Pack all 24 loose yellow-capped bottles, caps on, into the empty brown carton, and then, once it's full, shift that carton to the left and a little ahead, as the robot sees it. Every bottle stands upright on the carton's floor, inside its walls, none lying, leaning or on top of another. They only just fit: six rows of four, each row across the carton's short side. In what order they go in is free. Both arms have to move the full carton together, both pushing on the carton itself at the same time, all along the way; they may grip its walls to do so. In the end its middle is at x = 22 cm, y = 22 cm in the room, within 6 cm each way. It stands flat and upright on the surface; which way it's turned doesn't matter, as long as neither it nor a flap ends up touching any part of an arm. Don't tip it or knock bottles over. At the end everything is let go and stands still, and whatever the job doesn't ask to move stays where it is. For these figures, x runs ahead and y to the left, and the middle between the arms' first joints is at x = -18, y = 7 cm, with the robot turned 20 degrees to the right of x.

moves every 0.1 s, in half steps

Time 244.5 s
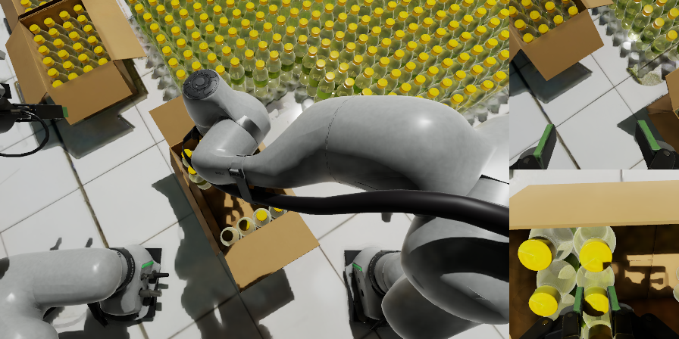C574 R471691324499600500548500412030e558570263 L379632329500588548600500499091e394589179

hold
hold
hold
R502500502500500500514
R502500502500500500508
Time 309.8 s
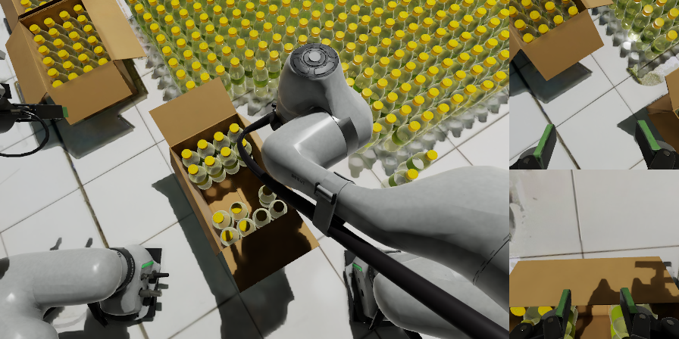C574 R519669322497600501547503412059e580562225 L379632329500588548600500499091e394589179

R671532617e519494549
R690540604504496494500e523494550
R730548599502496494500e529496548
R747556582500498494500e533496548
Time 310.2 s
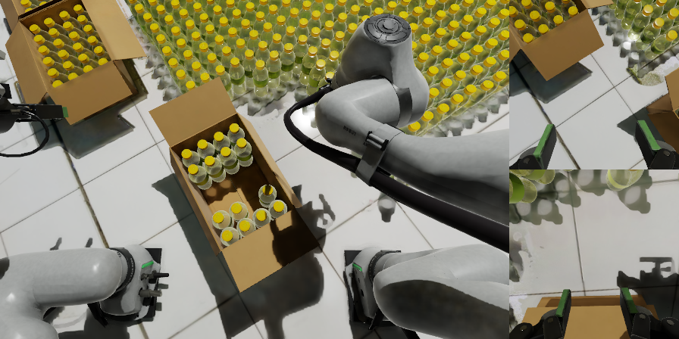C574 R549672336497600501547503412059e585562230 L379632329500588548600500499091e394589179

R735558557498498494500e531498544
R702556533499498492500e526498538
R659550518499496492500e518500531
R607538513501496492500e510500527
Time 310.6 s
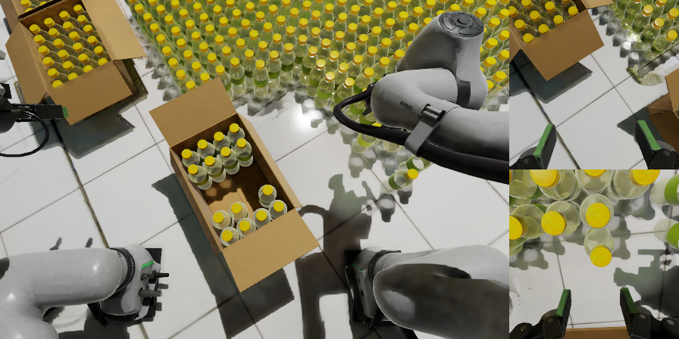C574 R579678340496600499547501412059e590562233 L379632329500588548600500499091e394589179

R559528514503496492500e501500522
R531520514503496492500
R517516515503498492500
R515514515503498490500
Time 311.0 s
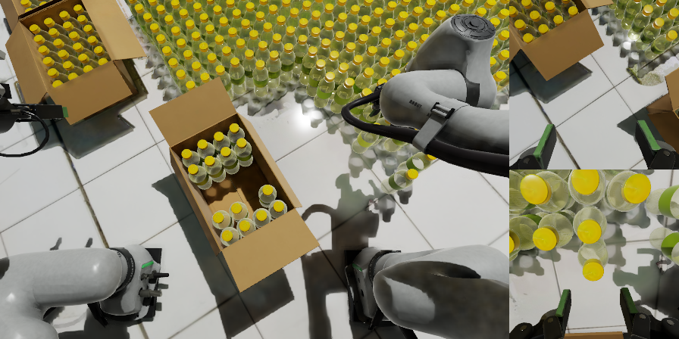C574 R583680340496600499548501412059e591562234 L379632329500588548600500499091e394589179

R515514515503498490500
R515514515503498492500
R513514513503500492500
R509510509
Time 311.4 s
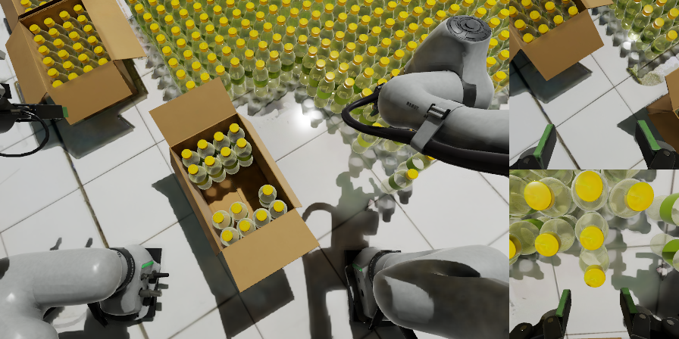C574 R584681341499600500549500413059e590562235 L379632329500588548600500499091e394589179

R506504506
hold
R500496502
R500496502
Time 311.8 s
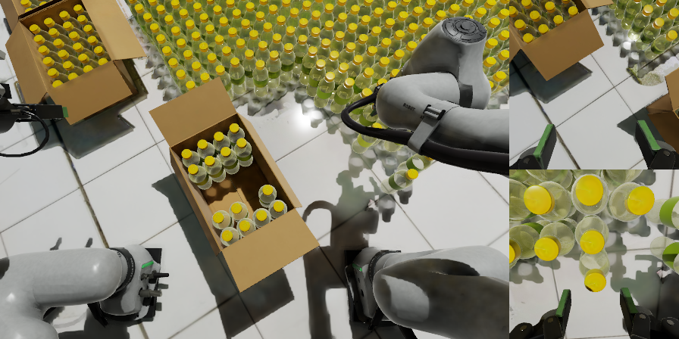C574 R585682342500600500549500413059e590562236 L379632329500588548600500499091e394589179

R500496500
R500496500
R500496500
R500496500
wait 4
R500512500
R500528502
R500538502
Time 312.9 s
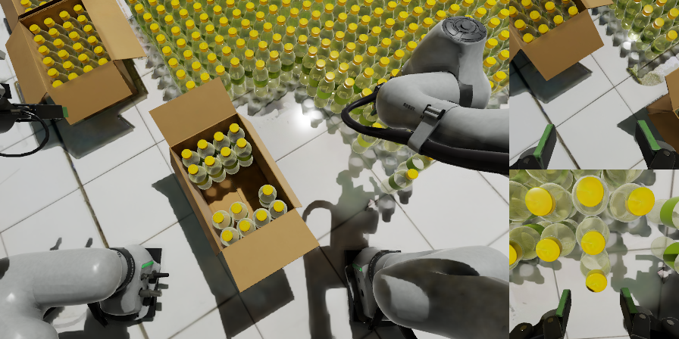C574 R585682342501600500548500412059e590562236 L379632329500588548600500499091e394589179

R500548502
R500550500
R500546500
R500542500
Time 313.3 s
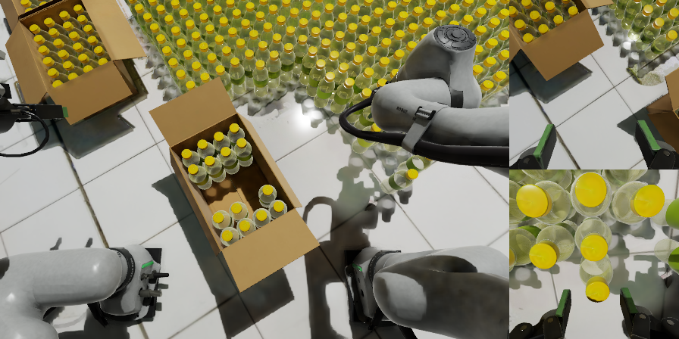C574 R585687342501600500548500412059e589561240 L379632329500588548600500499091e394589179

R500538500
R500536498
R500532498
R500526496
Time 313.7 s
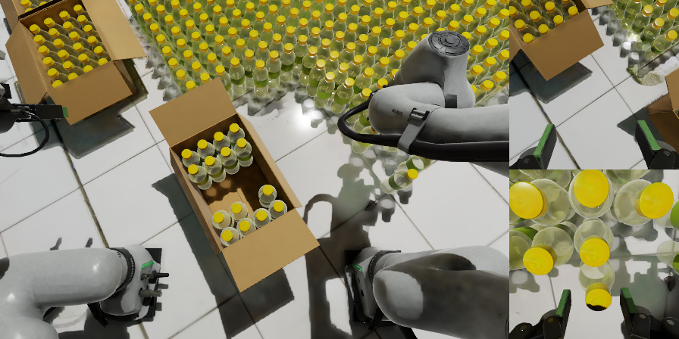C574 R585690342502600500548499412059e588562242 L379632329500588548600500499091e394589179

R500520496
R500516496500500504460
R500514498500500504460
R500512498500500504460
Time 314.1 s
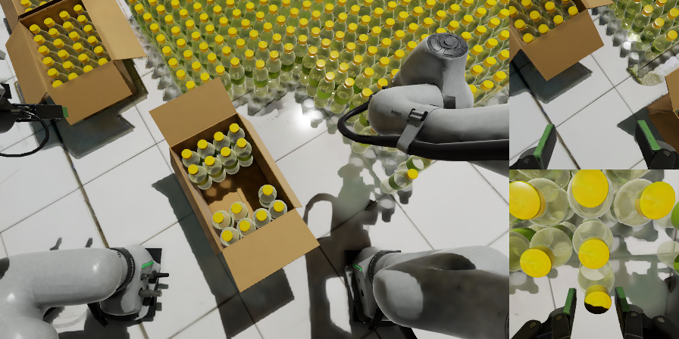C574 R585691342502600500548499412043e588562243 L379632329500588548600500499091e394589179

R498512498500500504460
R496508498500498504462
R496506500500498502470
R494506500500498502470
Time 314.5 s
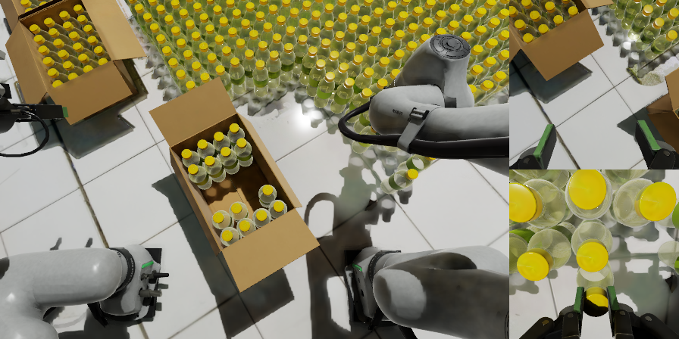C574 R585692342500600500548500412030e588562243 L379632329500588548600500499091e394589179

R494506498500498500470
R494506498
R494506498
R494506498
R494506498
R488488493
R483472489
R463448478
R444424466
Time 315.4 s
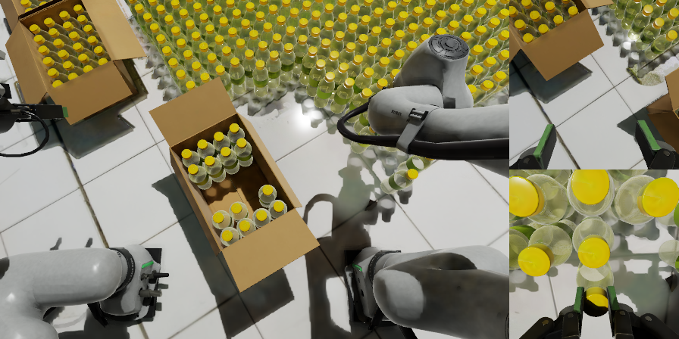C574 R584691342500600500549500413030e588562241 L379632329500588548600500499091e394589179

R421394451
R404372438
R427392447
R424392441
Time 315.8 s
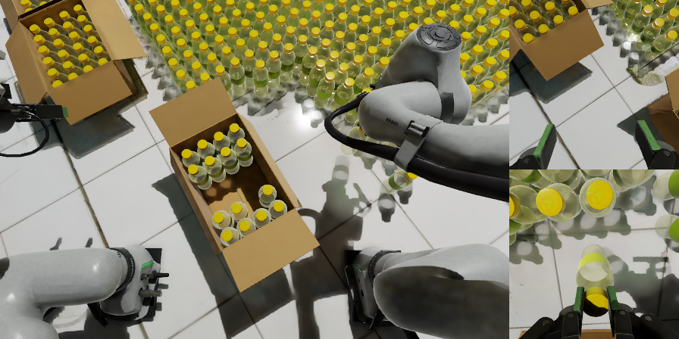C574 R571679336500600500551500414030e590562230 L379632329500588548600500499091e394589179

R422392437
R406384428500506500490
R397376425
R395366425500506498490
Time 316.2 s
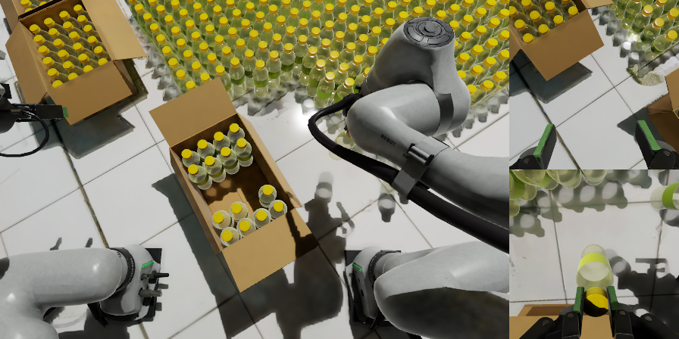C574 R557667327499600499551500414030e592564220 L379632329500588548600500499091e394589179

R398362427502506496490
R400362432502506496490
R402362432502506496490
R402366432500508496490
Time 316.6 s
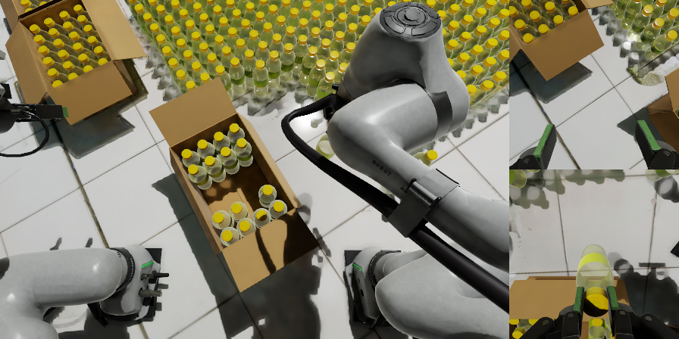C574 R541651318499600500551501414030e594566212 L379632329500588548600500499091e394589179

R400370430500508496490
R408388436500508496490
R419404443500506496490
R427422447498506496490
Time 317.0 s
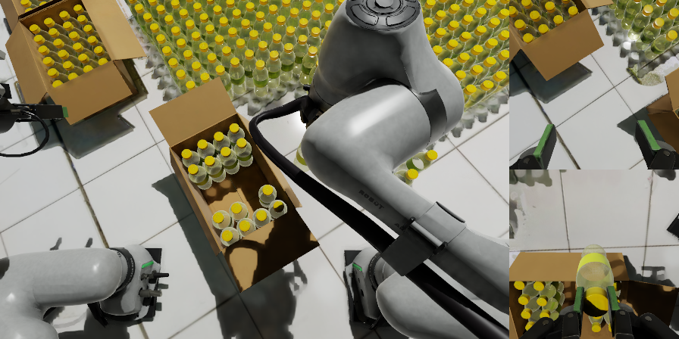C574 R526639310498600501551501414030e595567210 L379632329500588548600500499091e394589179

R429434447498508496490
R425446447498508496490
R421456447498508496490
R419470447498506496490
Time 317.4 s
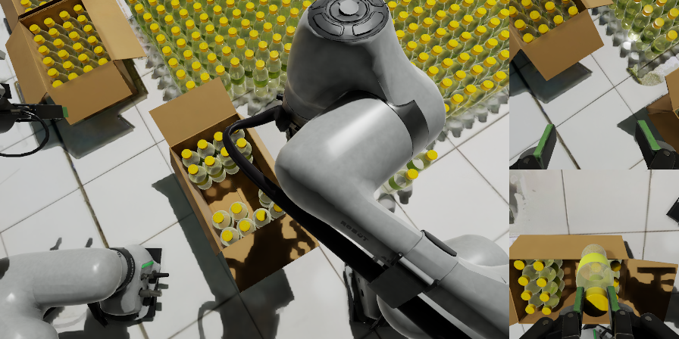C574 R515634303498600501551502414030e594566210 L379632329500588548600500499091e394589179

R419480447498506496490
R421492449498508494490
R421498451498508496490
R440494466500508496490
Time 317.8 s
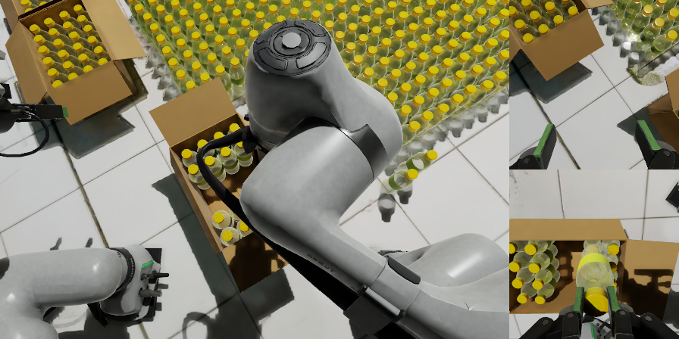C574 R504636295499600499551500414030e591566212 L379632329500588548600500499091e394589179

R444494474502506498490
R449492479502506498490
R451492479502506500490
R455492479502508500490
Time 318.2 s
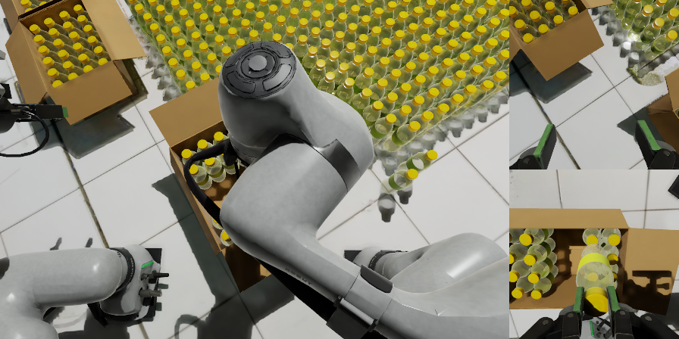C574 R498639292500600499551499414030e589565215 L379632329500588548600500499091e394589179

R461490482502508500490
R465488484502508500490
R473484488502506500490
R477484491502506500490
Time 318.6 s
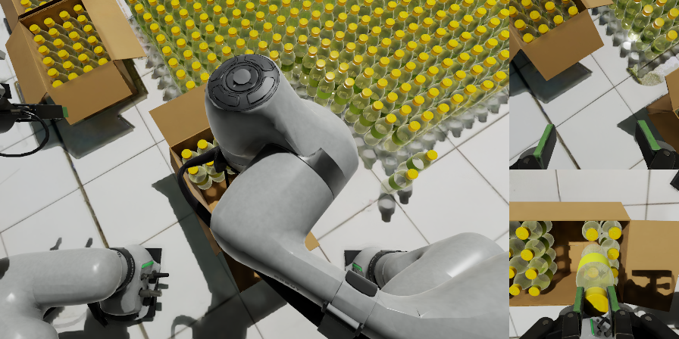C574 R495641290500600499551499414030e588564216 L379632329500588548600500499091e394589179

R479486491502506500490
R479488491504506500490
R477492491504506498490
R479490491504506498490
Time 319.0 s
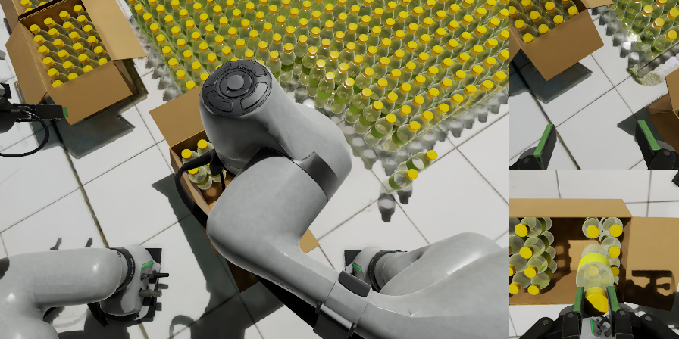C574 R493642289500600499551499414030e588564216 L379632329500588548600500499091e394589179

R485488491502506498490
R488484495502506500490
R490480497504506500490
R490478497504506500490
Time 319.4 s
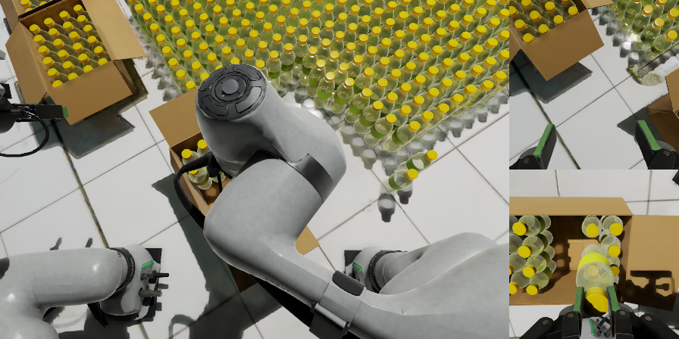C574 R492643289500600498551499414030e587564217 L379632329500588548600500499091e394589179

R492478496504506500490
R494480496504506500490
R498484496
R502490498
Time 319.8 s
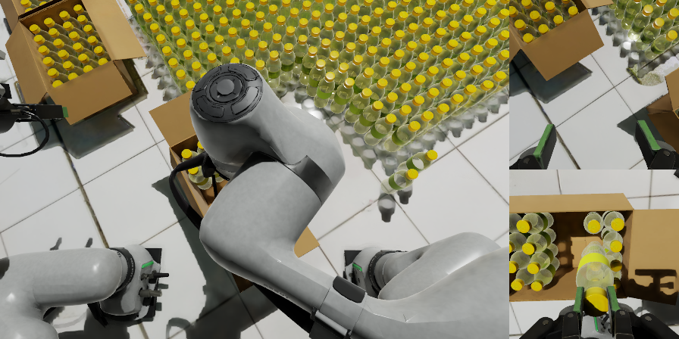C574 R490641288499600500548500413030e587564217 L379632329500588548600500499091e394589179

R506494498
R510498499
R510498499
R510500501
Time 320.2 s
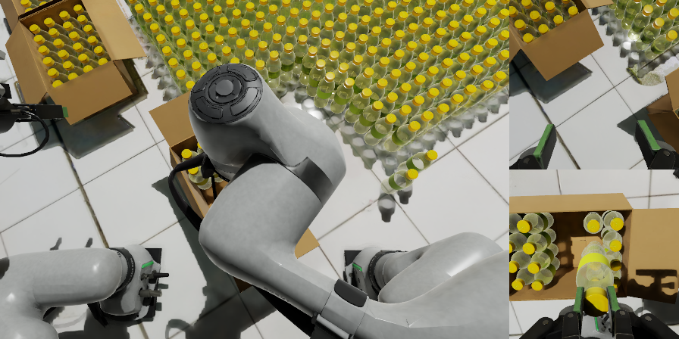C574 R491640288499600500548500412030e587564217 L379632329500588548600500499091e394589179

R508500503
R504500502
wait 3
R506514504
R508526506
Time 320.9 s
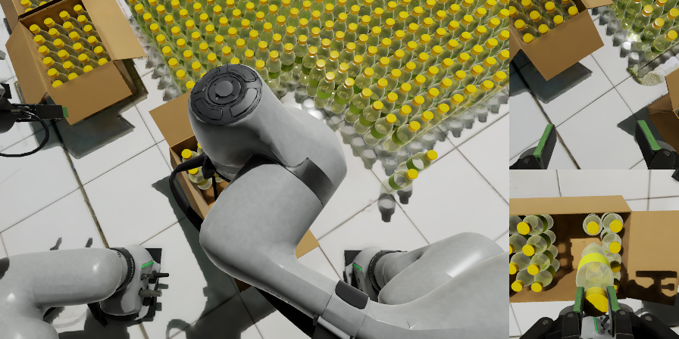C574 R491641288500600500548500412030e587564216 L379632329500588548600500499091e394589179

R508548506
R506566506
R499584508
R496598508
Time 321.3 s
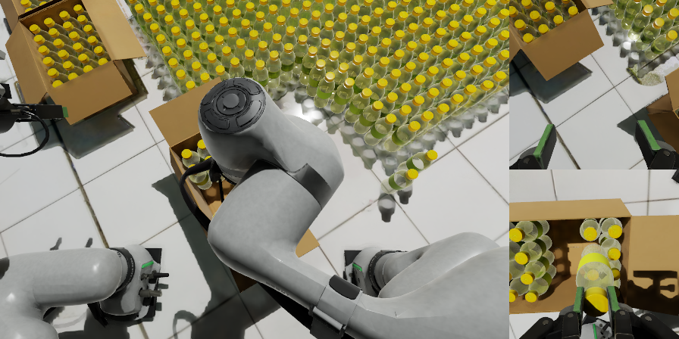C574 R493648288501600500547499412030e587564217 L379632329500588548600500499091e394589179

R492606505
R492610503
R490608503
R490608501
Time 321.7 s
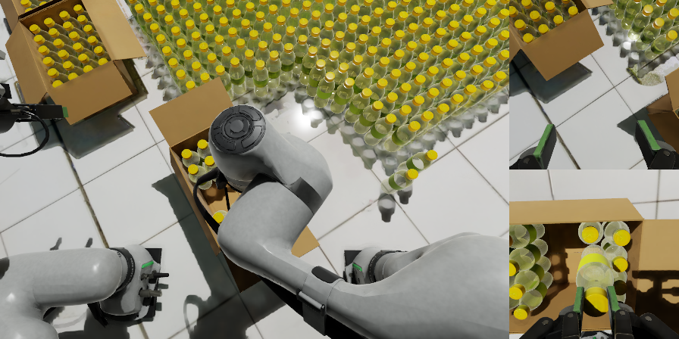C574 R493662289501600500548500412030e585563219 L379632329500588548600500499091e394589179

R492608501
R494608500
R496582500
R496574500
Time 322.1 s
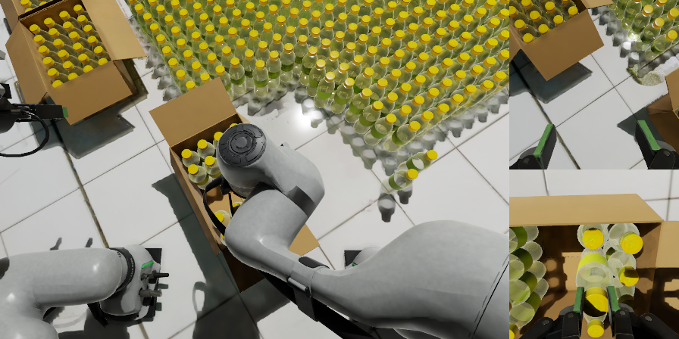C574 R493675289501600500548500412030e581563224 L379632329500588548600500499091e394589179

R496568500
R498562500
R498560500
R498554502
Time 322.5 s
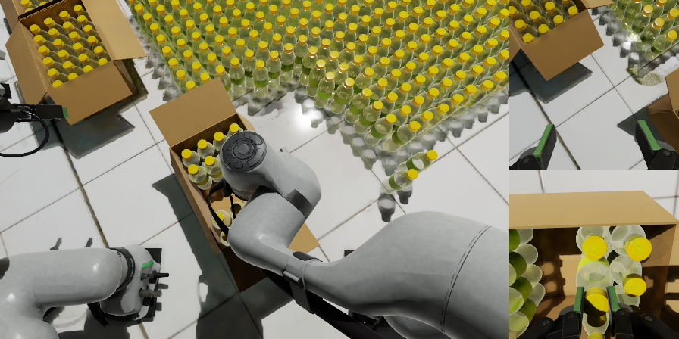C574 R493682289500600500548500412030e579562227 L379632329500588548600500499091e394589179

R498548502
R500540502
R500536502
R500534502
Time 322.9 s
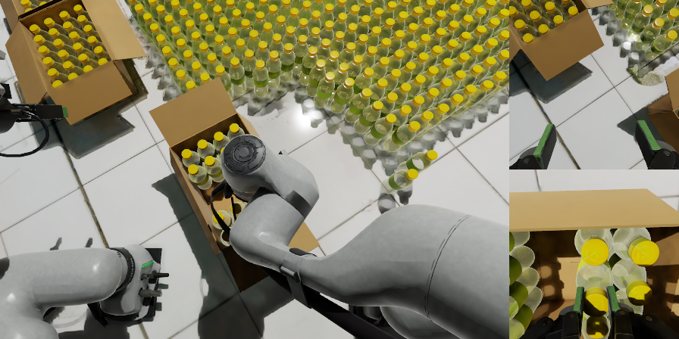C574 R492686289500600499548499412030e577562230 L379632329500588548600500499091e394589179

R500534502
R500532502
R500532502
R500526502
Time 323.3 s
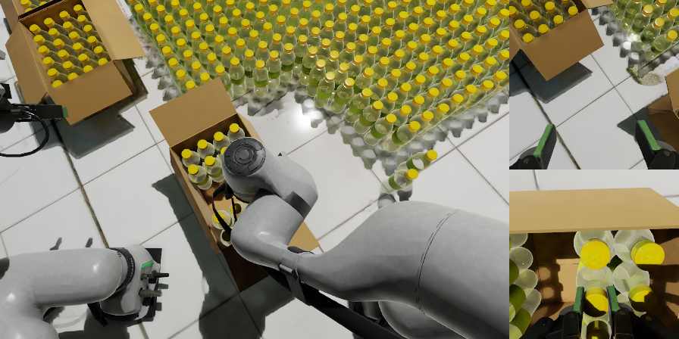C574 R492689289500600499548499412030e576562231 L379632329500588548600500499091e394589179

R500520502
R500516502
R500514502
R500514502
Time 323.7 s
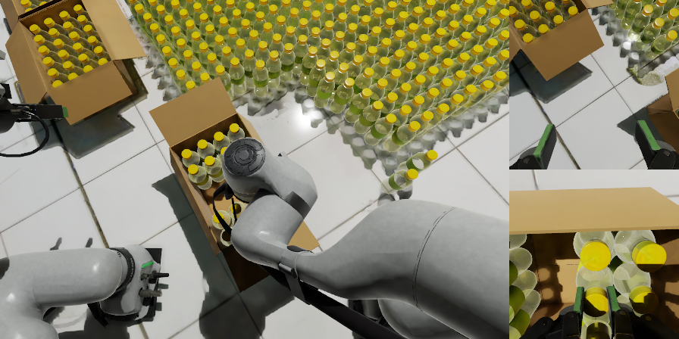C574 R492689289500600499548499412030e576562232 L379632329500588548600500499091e394589179

R500514502
R500512502
R500508502
R500504502
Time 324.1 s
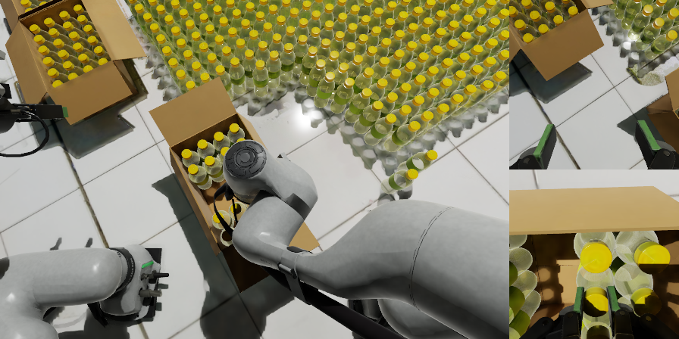C574 R492691289500600500548500412030e575562232 L379632329500588548600500499091e394589179

R502504500
R502504500
R502504500
R502504500
R502504500
R502504500500500500514
R502504500500500500508
R502504500500500500508
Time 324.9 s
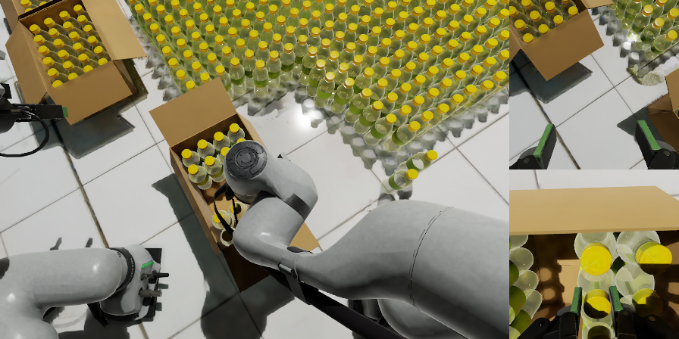C574 R492691289499600501548501412036e575562232 L379632329500588548600500499091e394589179

R502504498
hold
R498498496
R498498498
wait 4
R498480498
R498462498
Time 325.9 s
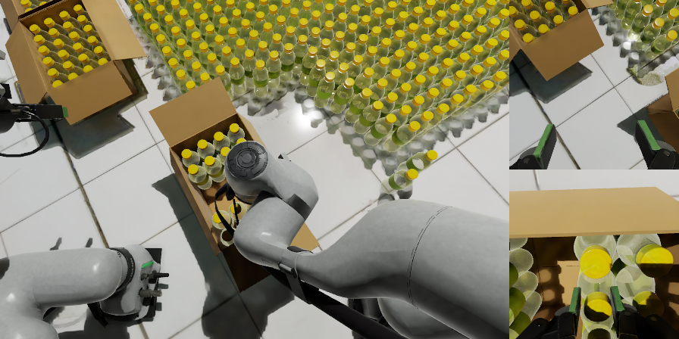C574 R492691289499600501548501412037e576562232 L379632329500588548600500499091e394589179

R502430498
R508402497
R532402500
R554412499
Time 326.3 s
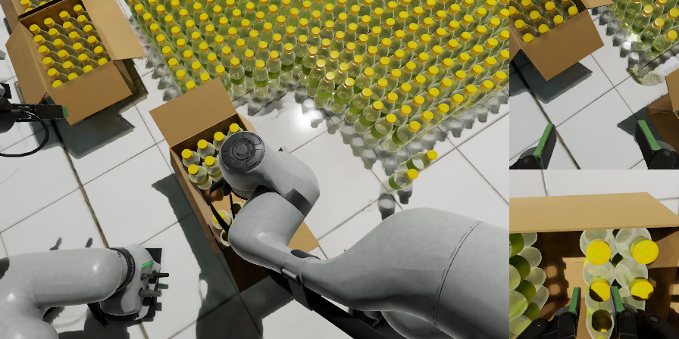C574 R493681291501600502547501412037e579562227 L379632329500588548600500499091e394589179

R578442499496498502522
R594466498496496502522
R602484496496496502520
R607492493496496504511
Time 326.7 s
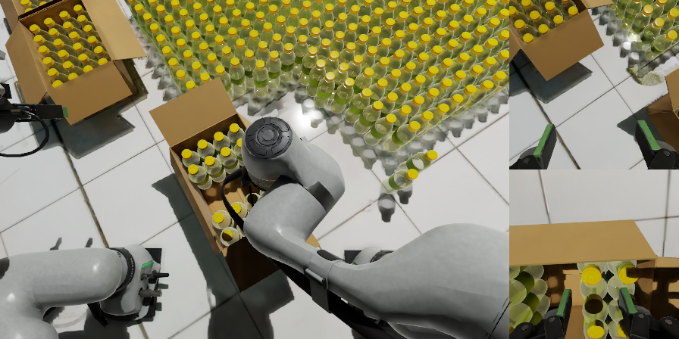C574 R505676294502600502546500411059e586564219 L379632329500588548600500499091e394589179

R607492493496496504500
R607492491496494506500
R605492493498494506500
R605492493498494506500
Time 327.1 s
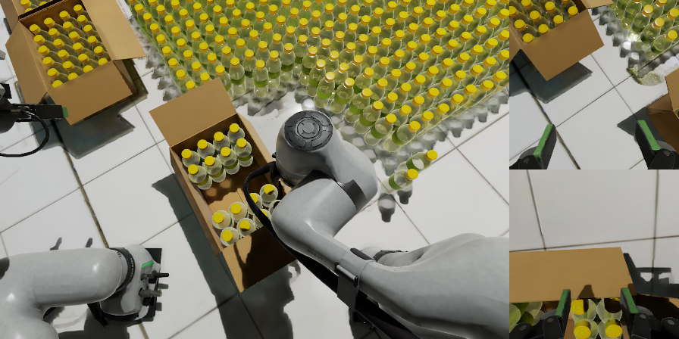C574 R519676295502600501547500411060e592566212 L379632329500588548600500499091e394589179

R607492495498496504500
R608492499498496504500
R610492501
R610494503500494504500
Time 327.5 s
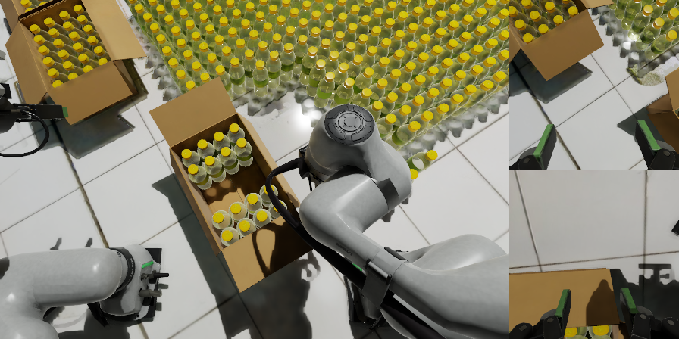C574 R533676296501600500546499411060e597569204 L379632329500588548600500499091e394589179

R608494501500494504500
R608496501500494502500
R606496501500494502500
R606496501500494504500
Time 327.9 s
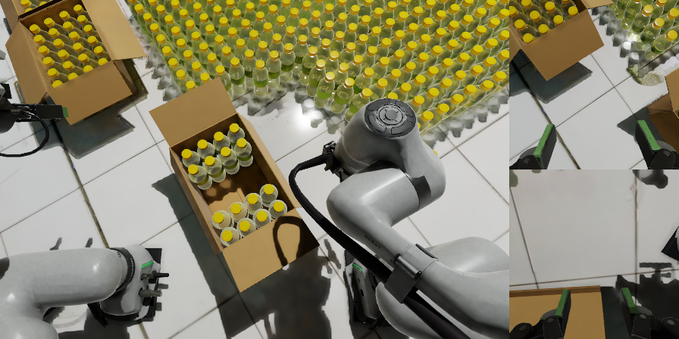C574 R548675299502600500546499411060e600574197 L379632329500588548600500499091e394589179

R604496499500494504500
R602496498500494504500
R600498498500494504500
R600498498500494504500
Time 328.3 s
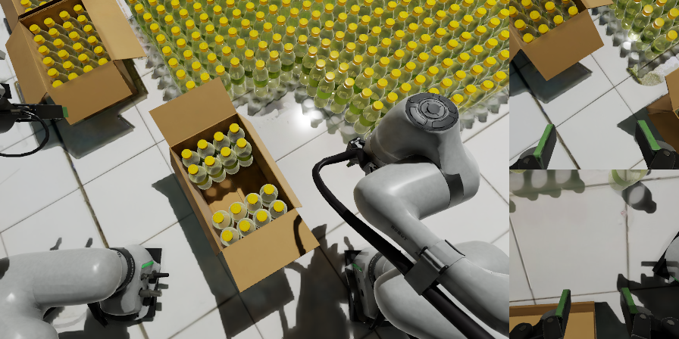C574 R563675301502600501546499411060e599577191 L379632329500588548600500499091e394589179

R600500498498494506500
R598502498498494506500
R596504498498494506500
R594504500498494504500
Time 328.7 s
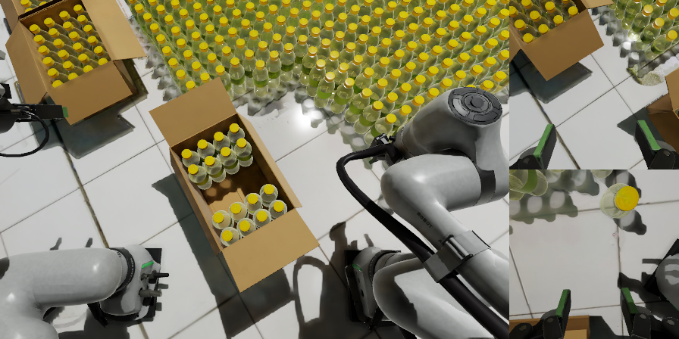C574 R578675303502600500546500411060e597579188 L379632329500588548600500499091e394589179

R594508500498492504500
R594510500500492504500
R564508498500494504500
R558512502500494506500
